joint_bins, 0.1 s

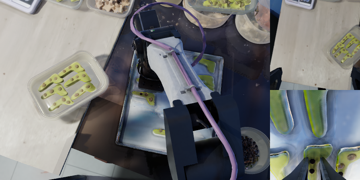R joints 25 132 97 -56 0 113, 389 -73 23, -2 -1 -100, -100 -3 2, 14. L joints 13 75 91 -78 5 11, 278 300 328, 47 2 -88, 2 -100 -1, 90. Camera 156 -74 756, 26 6 -96, 21 -98 0

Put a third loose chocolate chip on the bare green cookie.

128 121 131 118 128 128 161 128 128 128 128 128 128 255
